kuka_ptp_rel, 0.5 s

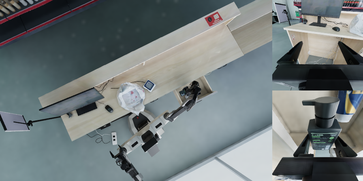R joints -68 125 -100 69 1 32, 129 -661 -28, 3 10 -99, -98 18 -2, 61. L joints 0 0 -1 0 0 -2, 119 339 61, 100 0 6, -1 -100 6, 106. Camera 374 -134 1548, 7 -6 -100, -61 -79 0

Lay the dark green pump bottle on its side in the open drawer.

R: PTP_REL {A1 -1.17, A2 4.90, A3 5.23, A4 -6.84, A5 1.94, A6 -0.90}
R: GRIP(20.0)
